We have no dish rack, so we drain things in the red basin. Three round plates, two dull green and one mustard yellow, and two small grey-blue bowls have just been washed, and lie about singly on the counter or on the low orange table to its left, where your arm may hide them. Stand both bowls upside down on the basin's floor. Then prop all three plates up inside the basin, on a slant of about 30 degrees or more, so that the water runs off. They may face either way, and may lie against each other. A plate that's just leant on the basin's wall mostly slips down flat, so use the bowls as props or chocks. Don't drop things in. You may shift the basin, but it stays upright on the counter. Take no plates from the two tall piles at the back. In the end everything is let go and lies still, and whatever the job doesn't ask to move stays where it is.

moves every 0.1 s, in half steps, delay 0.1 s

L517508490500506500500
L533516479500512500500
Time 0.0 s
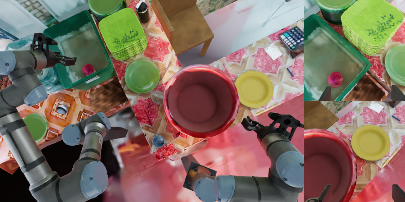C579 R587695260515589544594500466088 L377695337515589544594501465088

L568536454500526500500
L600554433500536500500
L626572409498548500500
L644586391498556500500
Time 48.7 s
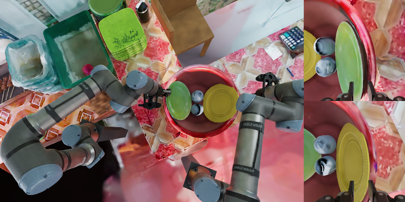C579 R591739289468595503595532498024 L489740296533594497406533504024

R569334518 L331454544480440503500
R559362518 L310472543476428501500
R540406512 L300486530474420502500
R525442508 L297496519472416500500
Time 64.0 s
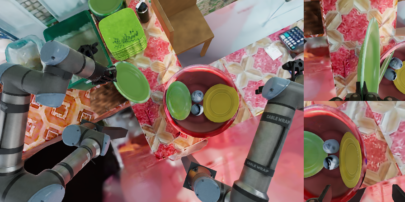C579 R602713292469595503595531498088 L440693304529596499590473534005

L723592450515546506495
L707602448513544506495
L692610444513540506495
L656596449511534505495
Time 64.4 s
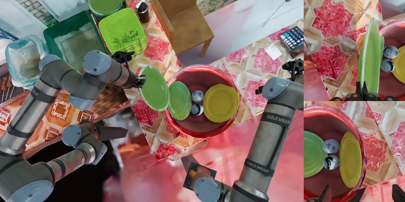C579 R602713292469595503595531498088 L466702299527596499595473514005

L625582454508526503495
L582556466506518501495
L550536479504510501495
L525520488
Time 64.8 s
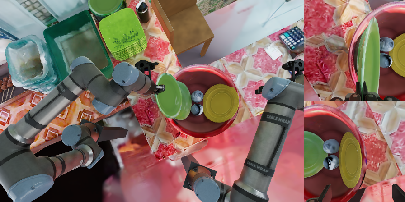C579 R602713292469595503595531498088 L482712293526597500597474501005

L511512494
L506506497
L502504498
hold
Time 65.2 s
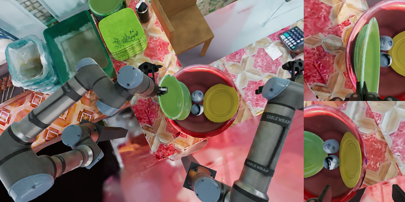C579 R602713292469595503595531498088 L485714292526597500597474500005

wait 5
L508516503
L517534506500502500495
L540572510500504500495
L557606514498506502495
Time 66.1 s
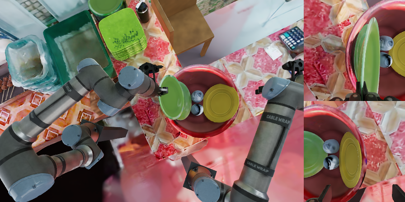C579 R602713292469595503595531498088 L486717293525597500597475499005

L571632516498508502495
L579648517499510504495
L567636515498508502495
L554620510500508500495
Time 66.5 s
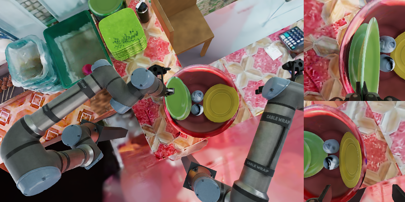C579 R602713292469595503595531498088 L493730295524597499597476497005

L535596507
L521578505499504496495
L510564503499502494495
L504556501499502492495
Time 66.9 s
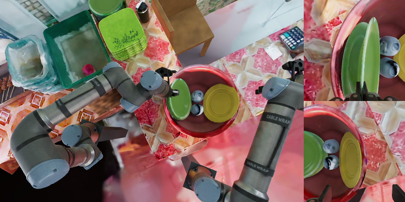C579 R602713292469595503595531498088 L498743296525597498597475495005

L502540502499500494495
L500526502
L500514500
L500508500
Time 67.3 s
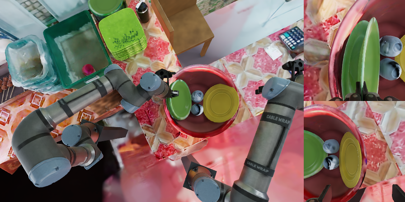C579 R602713292469595503595531498088 L499748296527596498596473494005

hold
hold
hold
hold
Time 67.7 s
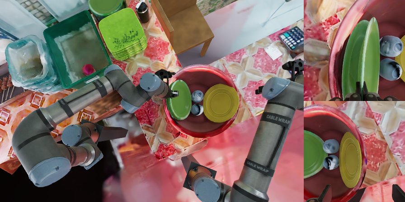C579 R602713292469595503595531498088 L499749296527596498596472495005

hold
hold
L500498500500500500519
L500498500500500500519
L500498500500500500519
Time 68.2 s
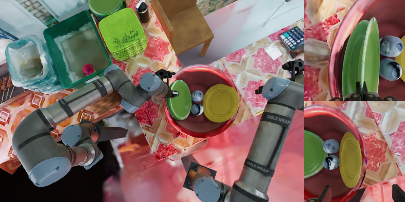C579 R602713292469595503595531498088 L499749296527596498596472495005

L500496502500500500519
L496480501500500500514
L490464501
L484440502
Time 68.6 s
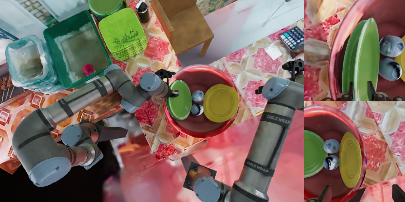C579 R602713292469595503595531498088 L498748296527596498596473495024

L478422501
L460390500
L441362498
L418346491
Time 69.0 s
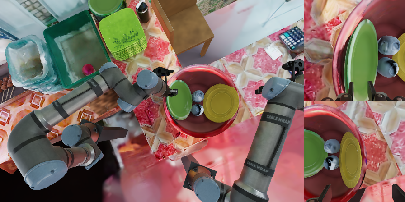C579 R602713292469595503595531498088 L496739296527596497596473495024

L397338486
L401362484
L411386484
L437424487
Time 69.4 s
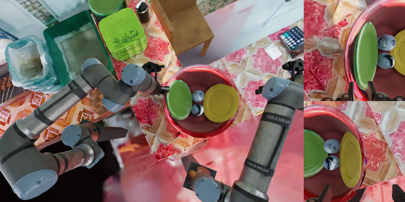C579 R602713292469595503595531498088 L485721295527596498596473495024

L460454492
L479476495
L490488497
L496496499
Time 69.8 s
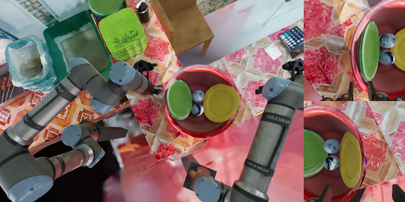C579 R602713292469595503595531498088 L479714294527596498596473495024

hold
L502502500
L504504501
L504504501
L504504501
L504504499
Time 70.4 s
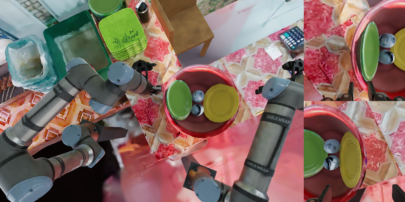C579 R602713292469595503595531498088 L478713294528596498596472495024

L502504500
hold
hold
hold
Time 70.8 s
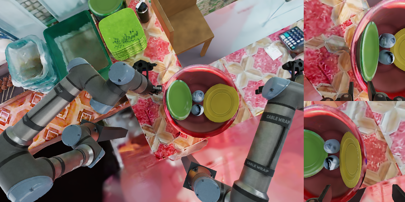C579 R602713292469595503595531498088 L479714294527596498596472495024

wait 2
L498498500500500500540
L498498500500500500540
L498498500500500500540
L500498500500500500540
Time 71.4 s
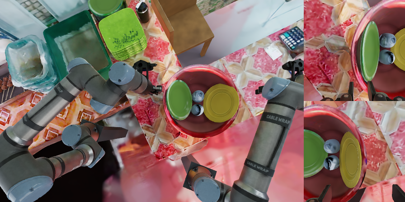C579 R602713292469595503595531498088 L479714294527596497596473495029

L500498500500500500540
L500498500500500500540
L500498500500500500526
L500498500500500498523
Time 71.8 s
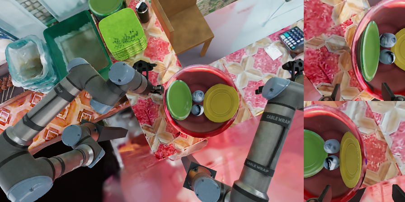C579 R602713292469595503595531498088 L479714294527596497596473495067

L500498500500500500518
L502500500500500500507
hold
hold
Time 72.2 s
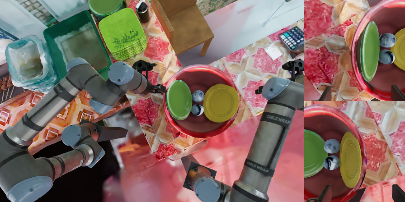C579 R602713292469595503595531498088 L479713294527596497596472495087

hold
hold
hold
hold
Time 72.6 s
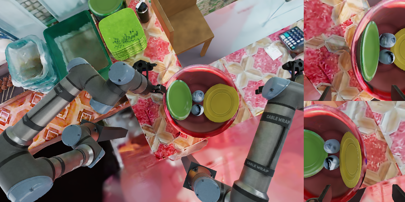C579 R602713292469595503595531498088 L479713294527596497596473495087

hold
hold
hold
hold
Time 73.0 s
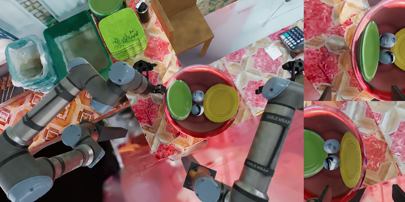C579 R602713292469595503595531498088 L479714294527596497596473495087

hold
hold
hold
hold
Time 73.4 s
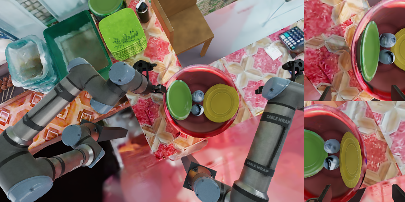C579 R602713292469595503595531498088 L479714294527596497596473495087

done
